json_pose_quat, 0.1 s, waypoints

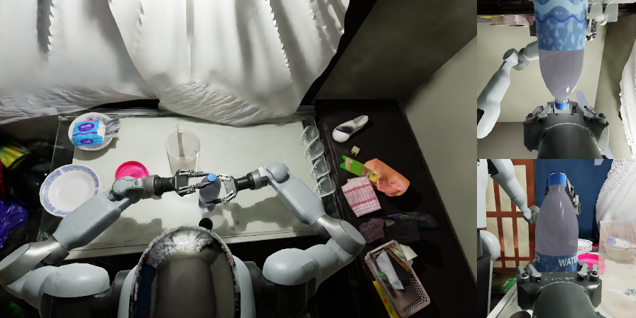R 333 -58 154, -20 97 -10, 98 20 1, 75. L 337 -68 298, 2 -95 30, 100 2 0, 30. Camera 7 -6 1165, 41 -17 -89, -7 -99 15
{"right": {"position": [0.333, -0.058, 0.154], "rotation": [0.517, -0.468, -0.577, -0.425], "gripper": 0.075}, "left": {"position": [0.337, -0.068, 0.298], "rotation": [0.577, 0.413, 0.421, -0.565], "gripper": 0.030}}

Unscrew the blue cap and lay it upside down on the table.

{"right": {"position": [0.334, -0.056, 0.154], "rotation": [0.482, -0.512, -0.539, -0.464], "gripper": 0.035}, "left": {"position": [0.336, -0.067, 0.299], "rotation": [0.602, 0.393, 0.436, -0.541], "gripper": 0.000}}
